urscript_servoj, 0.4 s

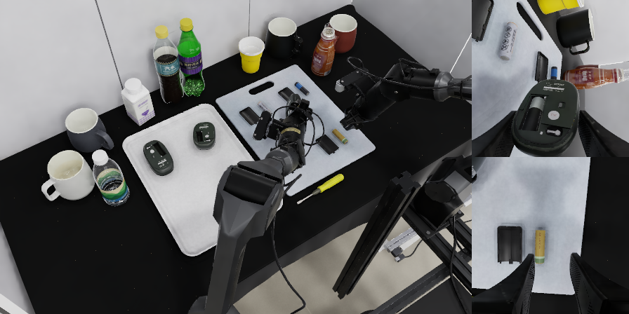R joints 15 72 -40 -7 44 18, 250 -249 79, 34 1 -94, 5 -100 0, 35. L joints -58 120 -72 -33 -23 -49, 348 -146 68, 65 -64 -41, 12 -45 88, 60. Camera -196 373 952, 48 -30 -83, -53 -85 0
servoj([0.2639, 1.2504, -0.7003, -0.1294, 0.7720, 0.3116]) # right
rq_move(165) # right
servoj([-1.0180, 2.1001, -1.2526, -0.5783, -0.4065, -0.8512]) # left
rq_move(103) # left

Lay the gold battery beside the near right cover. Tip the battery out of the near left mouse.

servoj([0.2585, 1.2459, -0.7051, -0.1196, 0.7787, 0.3050]) # right
rq_move(163) # right
servoj([-1.0059, 2.1387, -1.3068, -0.5031, -0.3687, -1.0992]) # left
rq_move(206) # left
